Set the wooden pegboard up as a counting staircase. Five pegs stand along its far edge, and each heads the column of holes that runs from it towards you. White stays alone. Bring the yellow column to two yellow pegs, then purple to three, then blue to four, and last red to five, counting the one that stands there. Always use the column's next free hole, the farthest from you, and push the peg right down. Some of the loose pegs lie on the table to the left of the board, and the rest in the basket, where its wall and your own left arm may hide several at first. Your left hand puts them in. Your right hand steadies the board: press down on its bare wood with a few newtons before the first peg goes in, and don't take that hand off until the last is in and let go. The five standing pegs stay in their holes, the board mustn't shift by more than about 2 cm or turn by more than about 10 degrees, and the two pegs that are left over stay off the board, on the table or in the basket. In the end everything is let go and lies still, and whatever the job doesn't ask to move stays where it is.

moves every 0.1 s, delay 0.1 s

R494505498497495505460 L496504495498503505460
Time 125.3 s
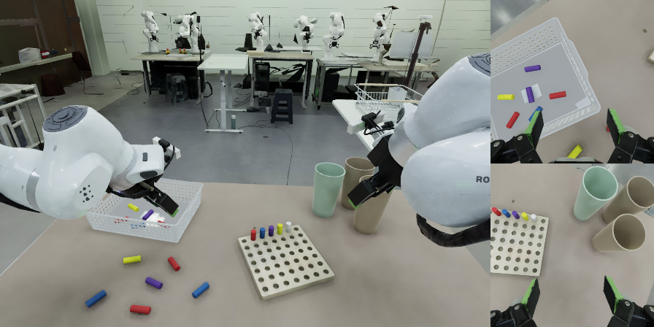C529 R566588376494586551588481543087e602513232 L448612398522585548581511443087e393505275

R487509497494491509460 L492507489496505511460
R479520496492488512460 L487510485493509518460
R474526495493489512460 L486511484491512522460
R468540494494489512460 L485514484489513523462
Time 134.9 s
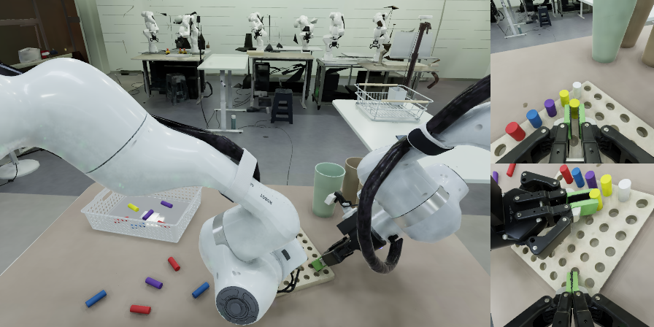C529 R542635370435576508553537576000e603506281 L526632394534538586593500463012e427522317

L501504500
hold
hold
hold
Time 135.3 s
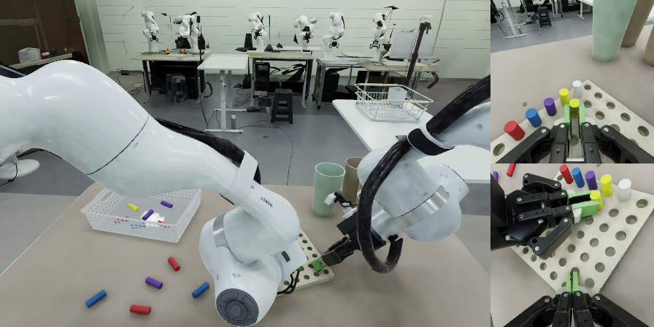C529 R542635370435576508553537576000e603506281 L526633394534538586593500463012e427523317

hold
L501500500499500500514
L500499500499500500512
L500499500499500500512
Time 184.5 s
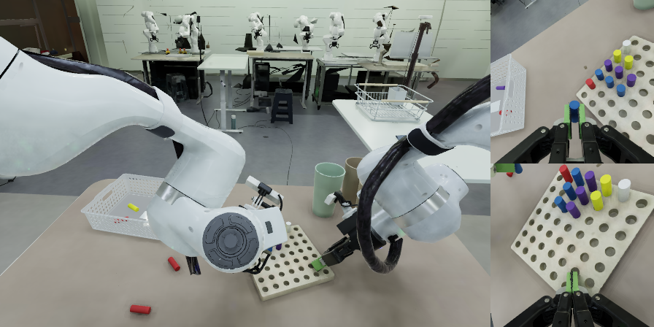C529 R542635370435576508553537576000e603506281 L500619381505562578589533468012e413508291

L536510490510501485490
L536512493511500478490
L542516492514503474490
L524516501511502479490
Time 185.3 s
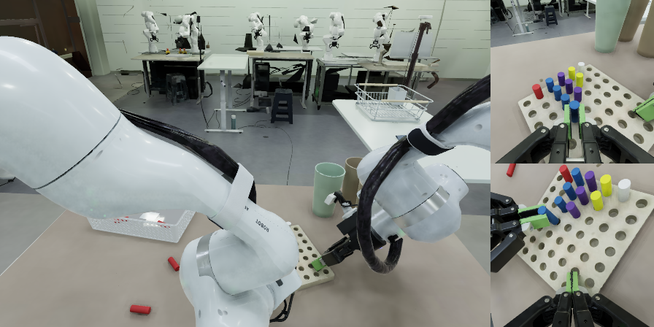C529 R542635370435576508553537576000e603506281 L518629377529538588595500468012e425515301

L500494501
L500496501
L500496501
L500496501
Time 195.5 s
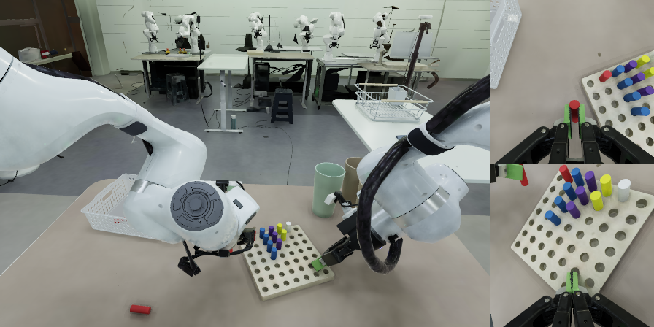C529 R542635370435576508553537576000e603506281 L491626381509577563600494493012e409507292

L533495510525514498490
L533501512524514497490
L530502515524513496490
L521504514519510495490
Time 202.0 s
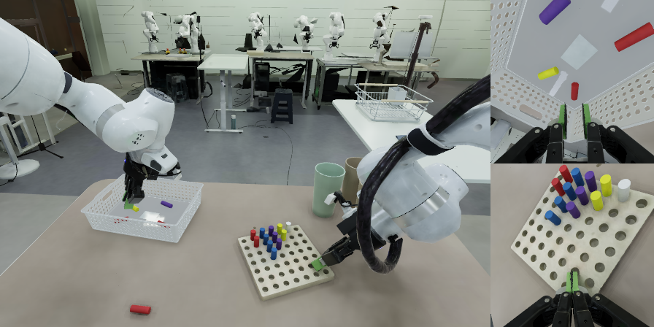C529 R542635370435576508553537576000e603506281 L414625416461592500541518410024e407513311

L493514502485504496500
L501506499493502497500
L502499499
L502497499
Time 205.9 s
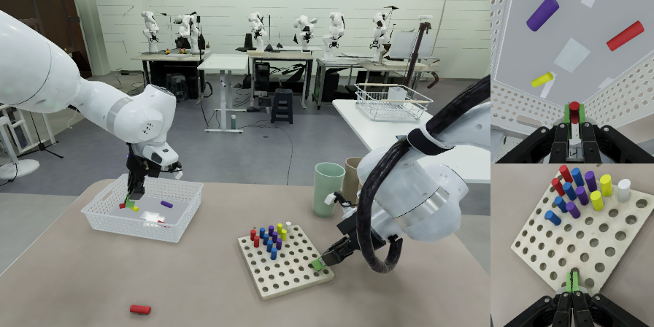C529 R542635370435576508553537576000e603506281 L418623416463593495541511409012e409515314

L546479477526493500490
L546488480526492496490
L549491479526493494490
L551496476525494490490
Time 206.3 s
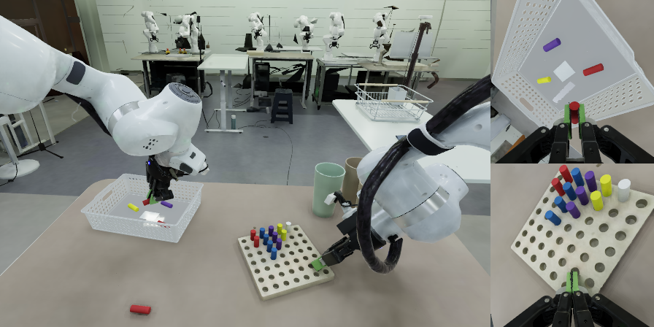C529 R542635370435576508553537576000e603506281 L440614407464589527551543426012e405508297

L550498476524494487490
L549502478523495484490
L550503478522496483490
L551507478519497481490
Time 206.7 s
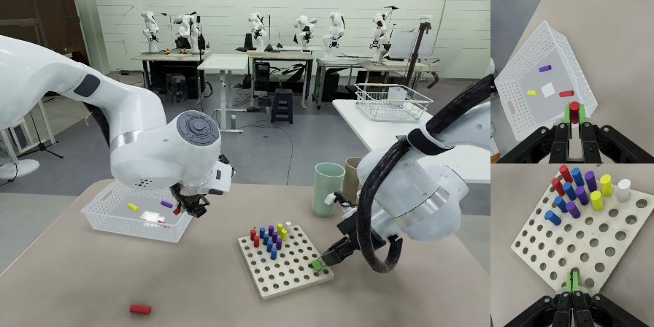C529 R542635370435576508553537576000e603506281 L462613397478581554568552448012e402506289

L549507479518498481490
L528505488511499488490
L528507489509500488490
L520504494506500490490
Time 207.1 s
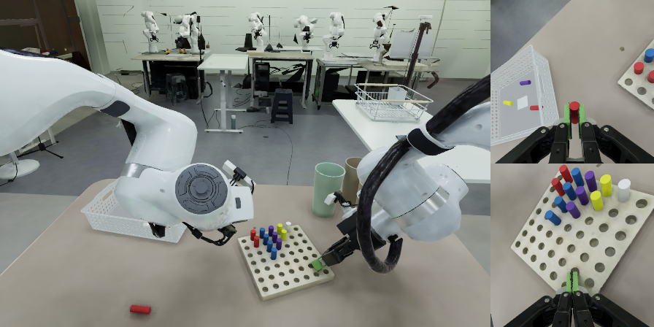C529 R542635370435576508553537576000e603506281 L479616390495571570580544461012e404506287

L531508488509501487490
L521506492506499490490
L532509489509501487490
L521507494506500489490
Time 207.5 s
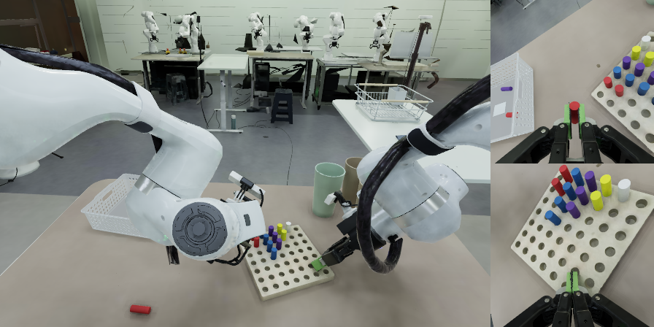C529 R542635370435576508553537576000e603506281 L490618386506564577587534465012e408507289

L533511489509502485490
L522508493505501489490
L526511494508503486490
L514507499505501489490
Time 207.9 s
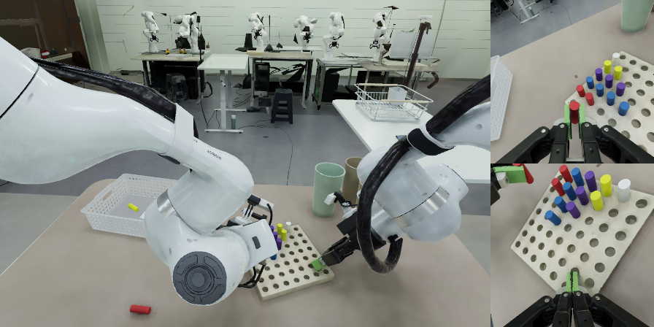C529 R542635370435576508553537576000e603506281 L501622382519554582592520466012e413508293

L523512496508503484490
L520512499506502484490
L518515501507504485490
L505509504502501493490
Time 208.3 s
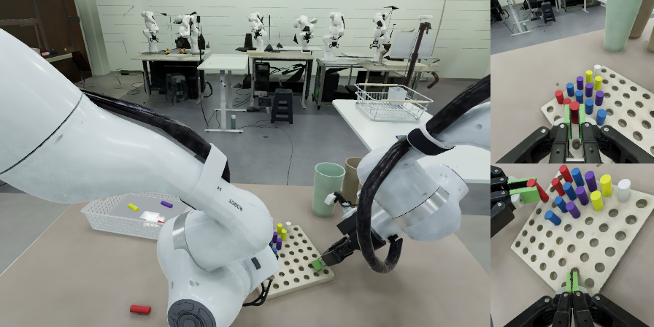C529 R542635370435576508553537576000e603506281 L509627381532540586593503464012e419511297

hold
L499496499
L498499499
L498501499
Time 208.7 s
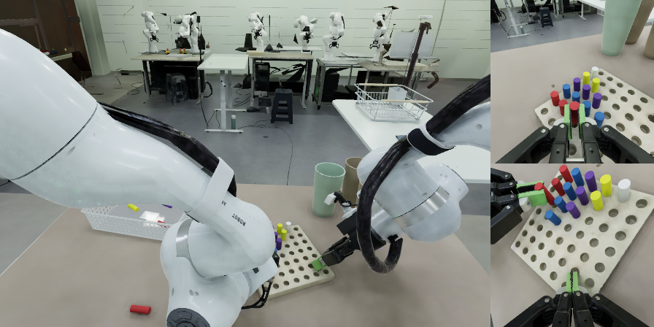C529 R542635370435576508553537576000e603506281 L511628382534538586593500463012e421512299

hold
hold
hold
hold
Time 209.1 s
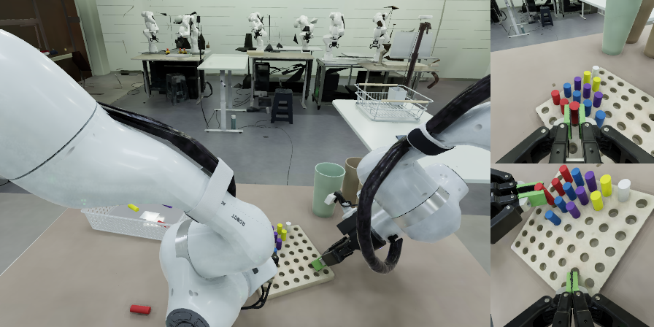C529 R542635370435576508553537576000e603506281 L510628382534538586593500464012e421512299

L500502500
L500505501500500499490
L500507501
L501509501
L502505500
L502504500
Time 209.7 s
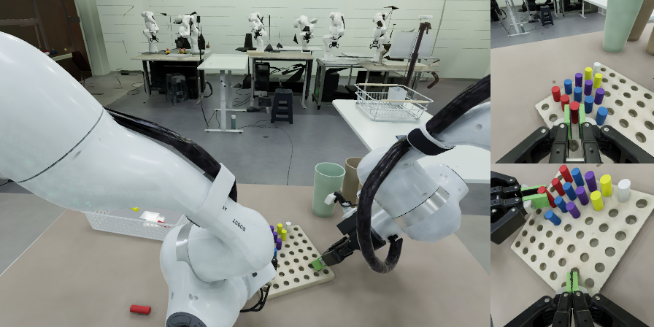C529 R542635370435576508553537576000e603506281 L510630382534538586593499464012e422513300

L501506501
L501507501
L501506501
L502505501
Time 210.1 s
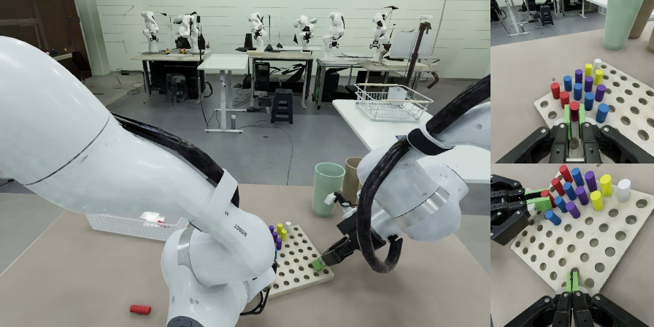C529 R542635370435576508553537576000e603506281 L510632382534538586593499464012e423514301

L502504500
L502503500
hold
hold
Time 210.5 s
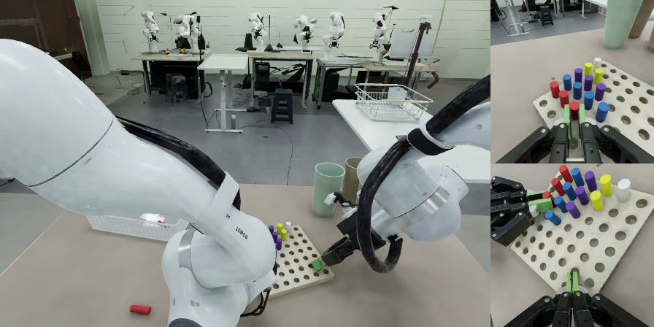C529 R542635370435576508553537576000e603506281 L510633382534538586593499464012e424514301

hold
hold
hold
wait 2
L500500500500500500514
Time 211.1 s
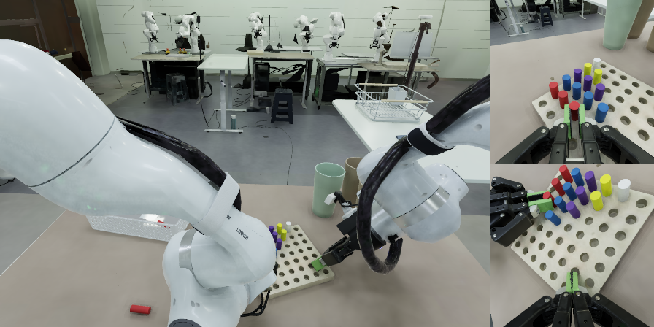C529 R542635370435576508553537576000e603506281 L510633382534537586593499464012e424514302

L500499500500500500512
L500499500500500500512
L500497501
L496494496498500506500
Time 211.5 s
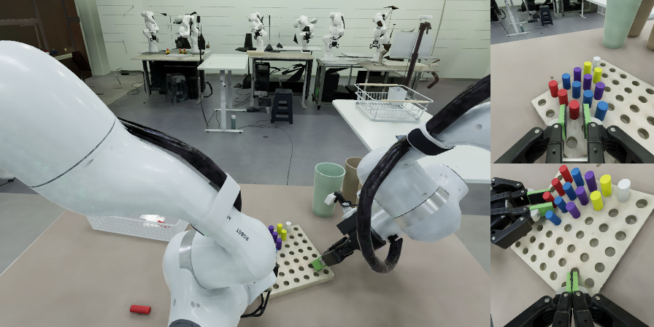C529 R542635370435576508553537576000e603506281 L510634382534538586593499464024e424514301

L492491491497500513500
L481486483493501521500
L472486477492502527500
L468489478490502528500
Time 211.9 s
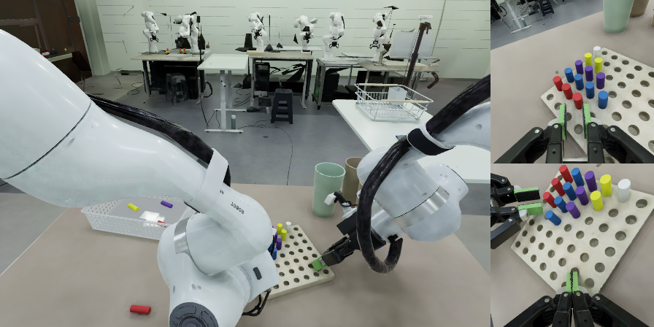C529 R542635370435576508553537576000e603506281 L506631377526550583590518461024e419511297

L480493487494501517500
L480497487493502517500
L484499491495502513500
L479494486492503515500
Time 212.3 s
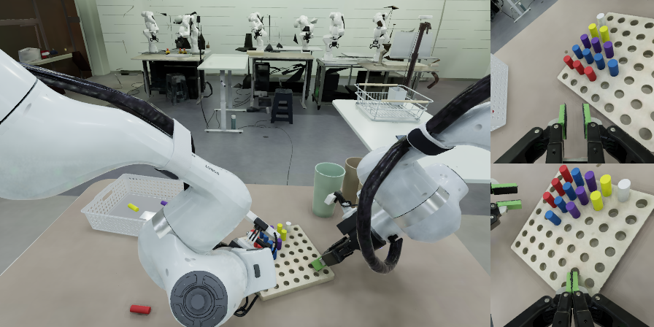C529 R542635370435576508553537576000e603506281 L496630371512563576580539455024e412508290

L485495491494504511500
L477498487491503516500
L485497492494503512500
L477498485490504516500
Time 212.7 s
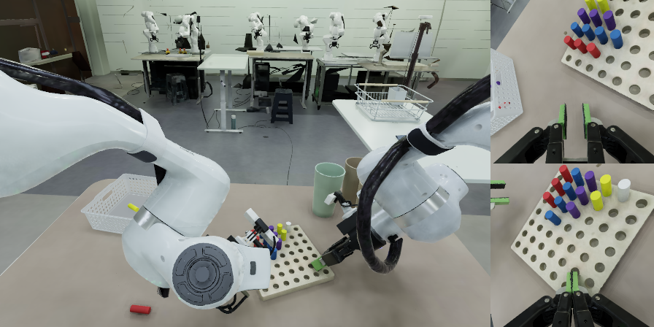C529 R542635370435576508553537576000e603506281 L489629367502572569569549446024e407506286

L472497482488509520500
L476498485489505515500
L478496486488507514500
L471500482484511520500
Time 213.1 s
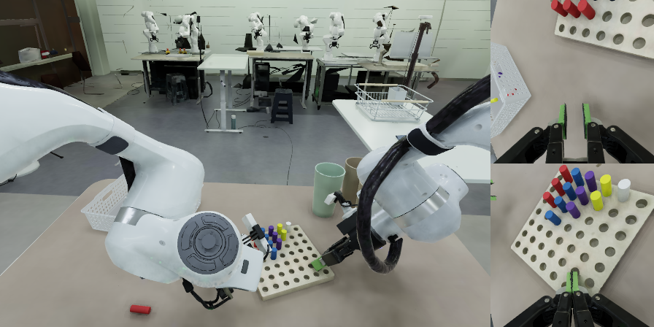C529 R542635370435576508553537576000e603506281 L480628361490581558550555433024e402505281

L463500478479512521500
L466496479479513518500
L465500478477514516500
L466501479476515514500
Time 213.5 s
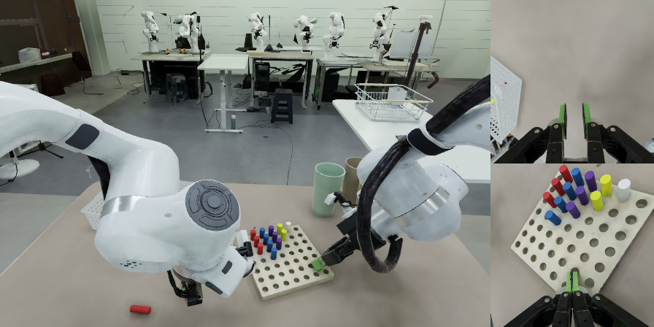C529 R542635370435576508553537576000e603506281 L466629353474589537520543412024e397505278

L466500480475516511500
L466501479474516509500
L474502483479513506500
L483502489485509503500
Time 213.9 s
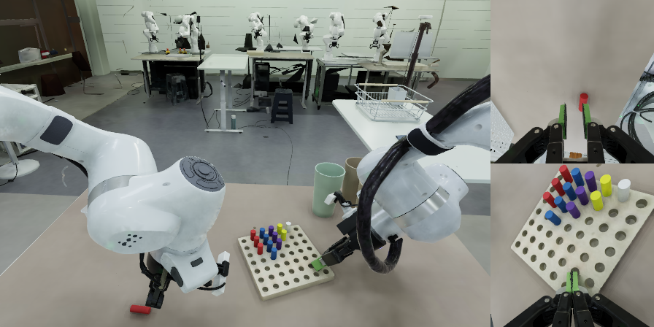C529 R542635370435576508553537576000e603506281 L451630346464592512493510401024e394505278

L493500494493505501500
L498499497
L501499499
hold
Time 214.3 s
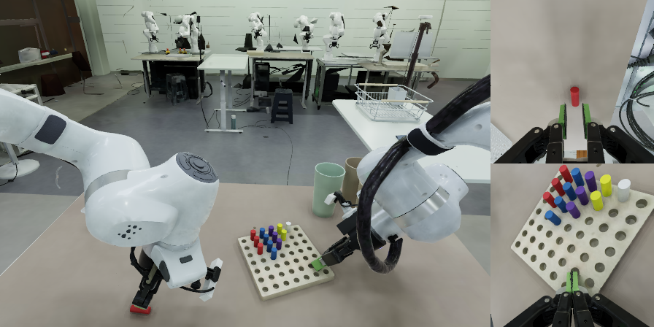C529 R542635370435576508553537576000e603506281 L448631344462592505486500401024e393505279

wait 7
L498509500
L495518501500499500500
L495522502
L497519503
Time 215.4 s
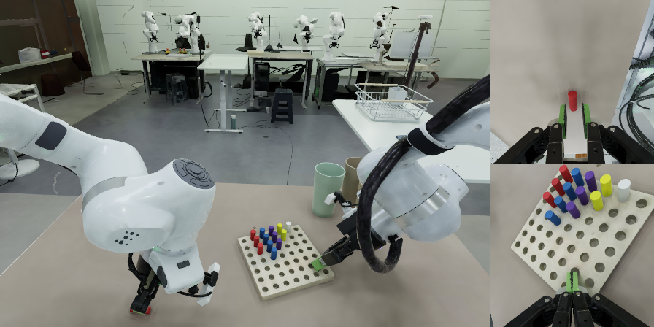C529 R542635370435576508553537576000e603506281 L447635343463593504487499401024e394505280

L499511502
L499508502
L500504502500500500475
L500503502500500500475
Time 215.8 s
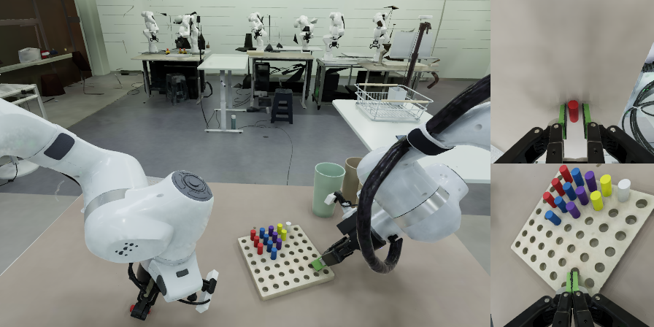C529 R542635370435576508553537576000e603506281 L446639343463593504487499401022e396505282

L500501502501500500480
L501501502501500500488
L500501501500500500488
L500501501500500500488
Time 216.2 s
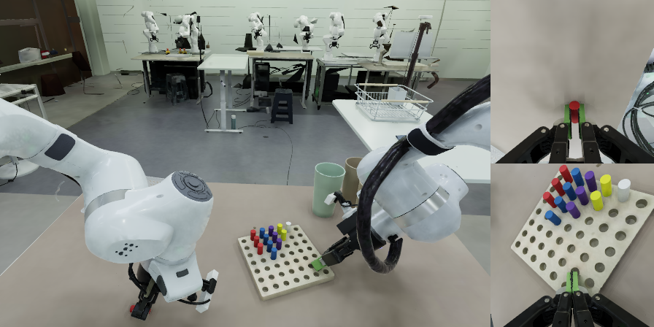C529 R542635370435576508553537576000e603506281 L446639344463593505487500401012e396505281

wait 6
L505496502505496497490
L511490503510493495490
L522484506517490490490
L530481509521486487490
L534485513521485485490
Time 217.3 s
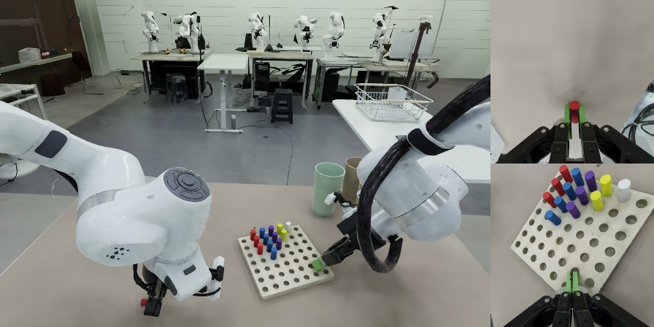C529 R542635370435576508553537576000e603506281 L454635347472595517502518402012e393505278

L533488514520484485490
L534489515520484484490
L534490515519485483490
L535492516518486481490
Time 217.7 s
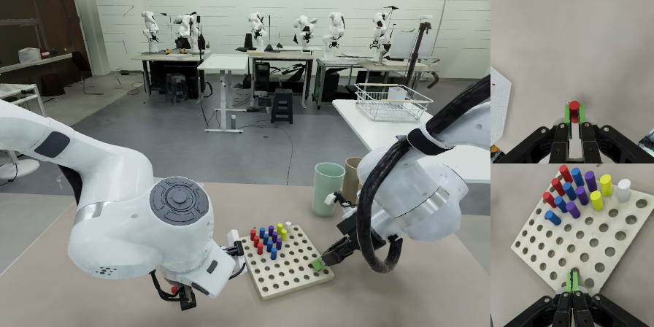C529 R542635370435576508553537576000e603506281 L469630352489591540532541415012e394505275

L536492518518486480490
L536492518517486480490
L535492518516487480490
L523495512511492487490
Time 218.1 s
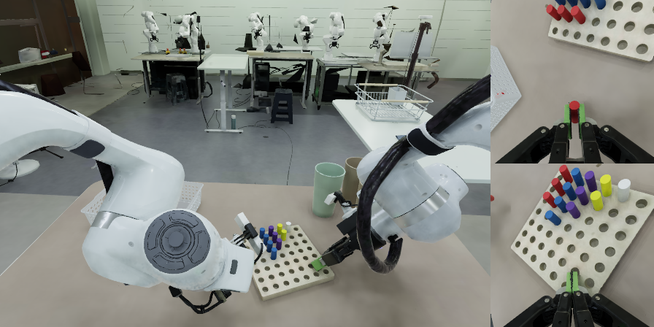C529 R542635370435576508553537576000e603506281 L484627359504581559561545435012e400505277

L522496512510493486490
L515495510507494489490
L522495513510494486490
L515496510507494490490
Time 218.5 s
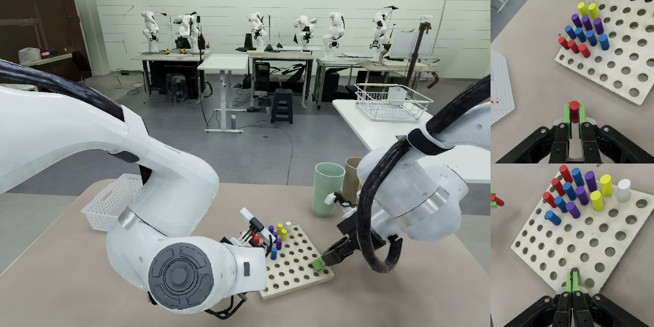C529 R542635370435576508553537576000e603506281 L492626363512571569575539447012e405506281

L524495513510495485490
L515497510507495488490
L524497515510495484490
L530499520511492477490
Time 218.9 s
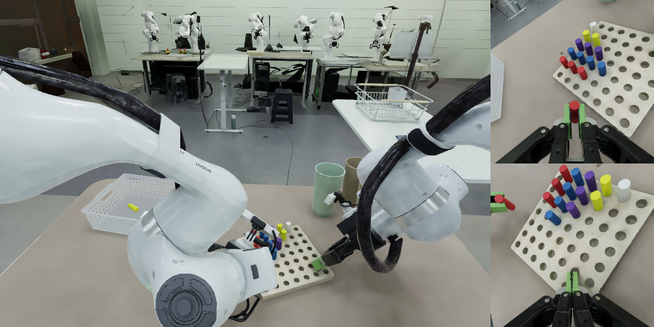C529 R542635370435576508553537576000e603506281 L500626367519561577586528457012e411507288

L538501524514493473490
L525508519511495479490
L514505515508497484490
L505498508504499491490
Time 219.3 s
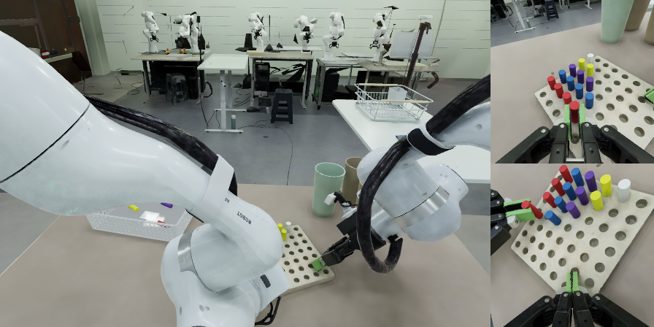C529 R542635370435576508553537576000e603506281 L511629374528542587594504468012e420512298

L502495503502500497490
L500494501
L500494501
L500494502
L500494502
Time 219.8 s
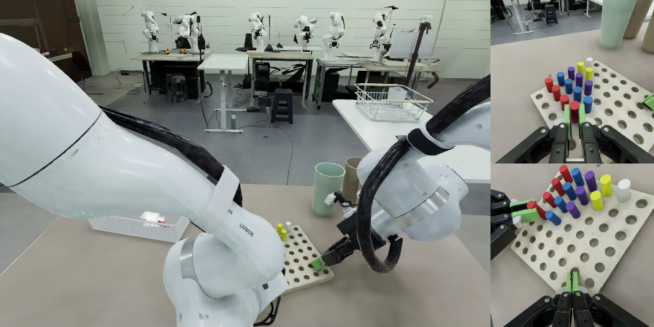C529 R542635370435576508553537576000e603506281 L512629376530539587595500468012e421513300

L500496501
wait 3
L500501501
L500503501
L500507501
L501509501
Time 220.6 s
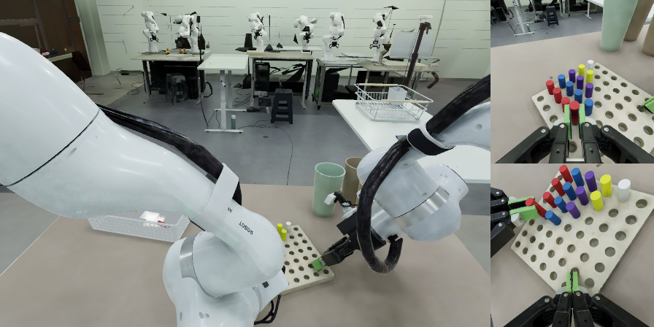C529 R542635370435576508553537576000e603506281 L512629376529538588595500468012e421512300

L502508501
L502507500
L501506500
L502505500
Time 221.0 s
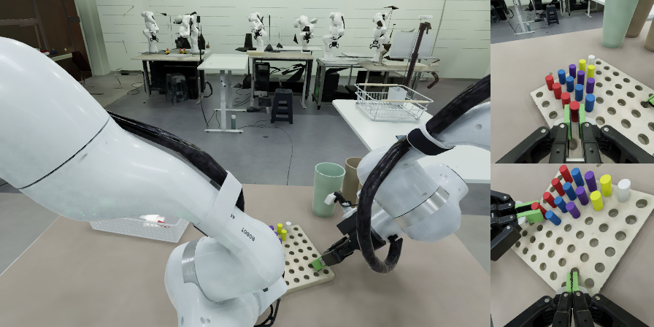C529 R542635370435576508553537576000e603506281 L512632376529538588595500468012e423514302

L502505500
L502504500
L502502501
L502501500
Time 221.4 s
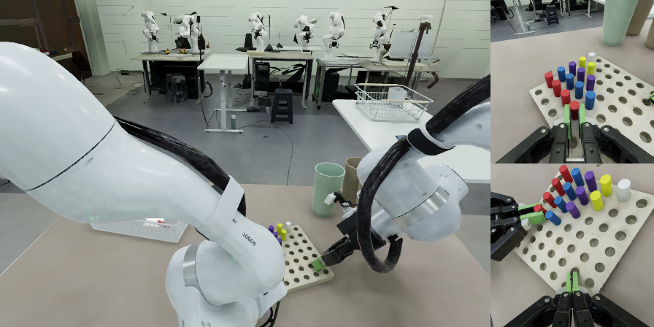C529 R542635370435576508553537576000e603506281 L512633376529538588595500468012e424514303

hold
hold
hold
hold
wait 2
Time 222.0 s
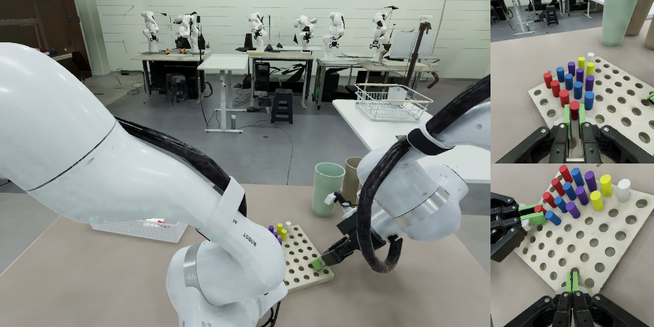C529 R542635370435576508553537576000e603506281 L512633376530538588595500468012e424514303

hold
L500500500500500500514
L500499500500500500512
L500499500500500500512
L500498501
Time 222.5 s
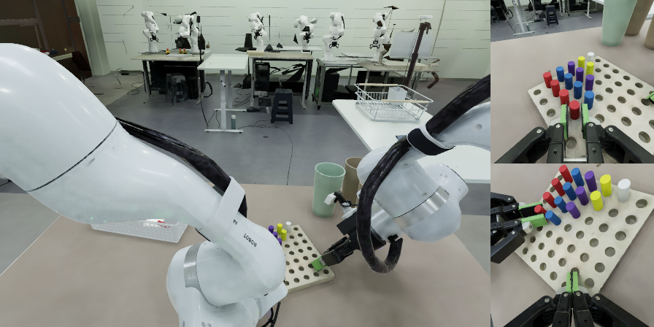C529 R542635370435576508553537576000e603506281 L512634376530538588595500468022e424514302

L497493496495496499500
L495489492490493499500
L485477489483489498500
L475472490479485496500
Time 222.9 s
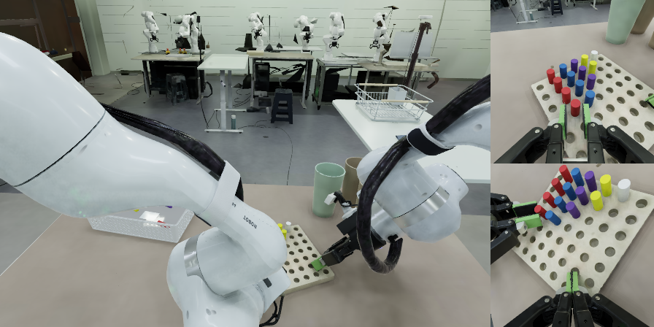C529 R542635370435576508553537576000e603506281 L511631374524547585597495476024e420512299

L458470500477483495500
L449473508477483495500
L443481517476483493500
L448485520478483492500
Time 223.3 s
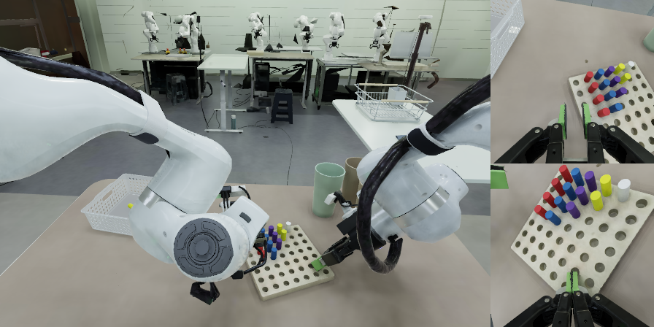C529 R542635370435576508553537576000e603506281 L493620376509571570598482505024e407506286

L469493512487490496500
L472496512487490495500
L483498507491492496500
L465494520486490494500
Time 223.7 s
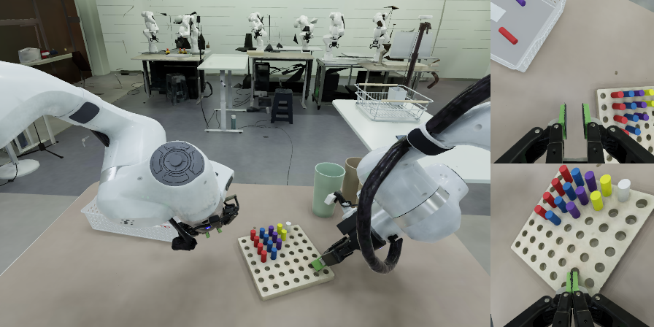C529 R542635370435576508553537576000e603506281 L479617383504584554594478527024e401505282

L459497522482484490500
L447497531477482488500
L451500534478484488500
L460505531477484488500
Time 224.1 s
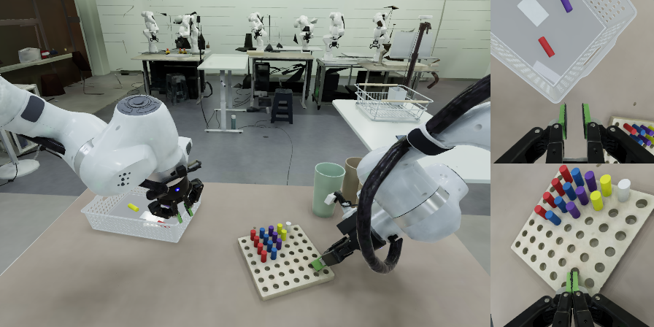C529 R542635370435576508553537576000e603506281 L459616395506595531580476556024e398505286

L460511534478484487500
L458513535478485487500
L470519527478485487500
L481522522478486487500
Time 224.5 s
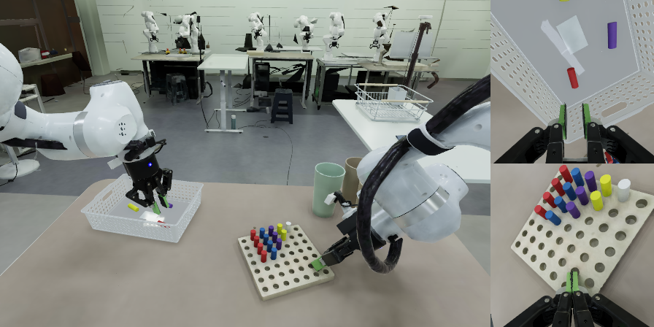C529 R542635370435576508553537576000e603506281 L440622408519598501558487580024e401508301

L495520512483490489500
L500515505488493492500
L504504500495497496500
L503499500
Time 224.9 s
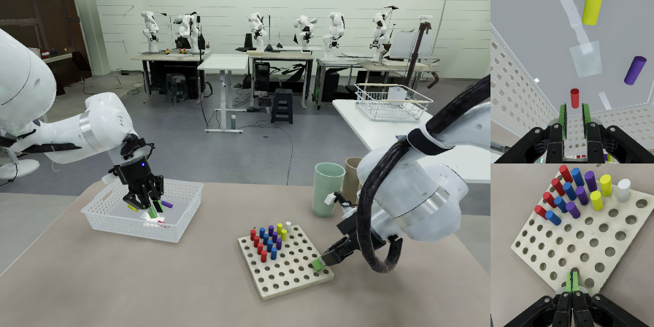C529 R542635370435576508553537576000e603506281 L437631412532593483545501589024e405515316

L501497500
L501497500
L501497499
L501498499
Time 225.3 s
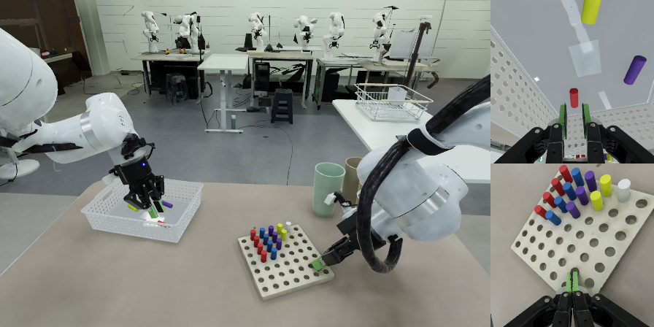C529 R542635370435576508553537576000e603506281 L437631412533593483545500589024e405515317

hold
hold
hold
L502508499
L504517498
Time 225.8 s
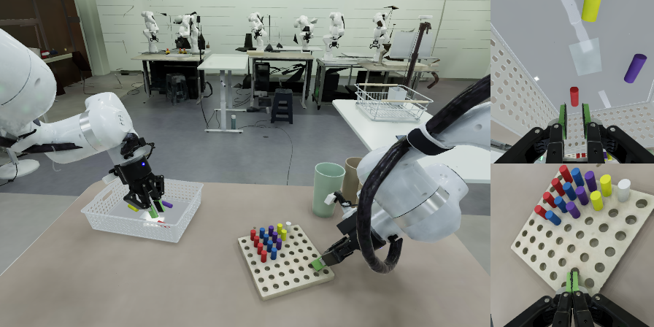C529 R542635370435576508553537576000e603506281 L437631412533593483545500589024e405515317

L504522499
L504520500
L502511500
L501506500
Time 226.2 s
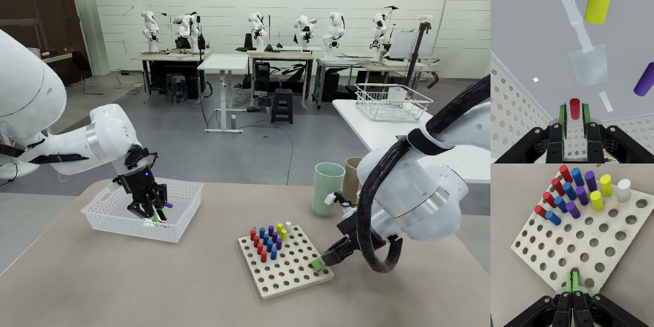C529 R542635370435576508553537576000e603506281 L439638411533593483545500589024e406517319

L501503501500500500476
L501503501500500500476
L501502501500500500480
L500501501500500500488
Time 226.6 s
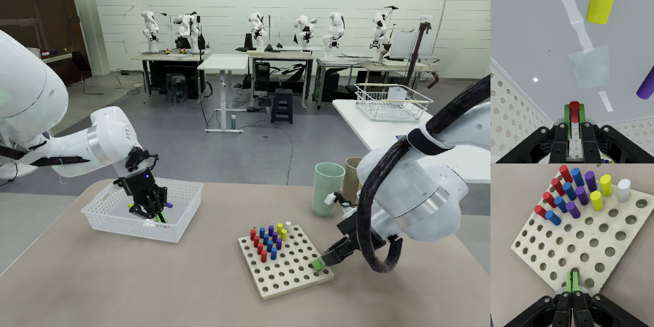C529 R542635370435576508553537576000e603506281 L439639411533593483545500589012e406517319

L500501501500500500488
L500501501500500500488
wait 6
L499493501504502503490
L497486501509505505490
L499470497515510508490
L500461492519513510490
